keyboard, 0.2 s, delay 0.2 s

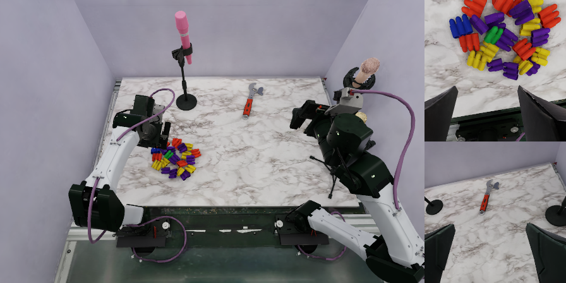R 291 544 420, 3 15 99, 98 18 -6, 87. L -214 781 442, 9 91 40, 99 -2 -16, 70. Camera 947, 0 86 51, 100 0 0

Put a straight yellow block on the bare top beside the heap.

L> a11 f19 s5 k1 e4 l1 x1
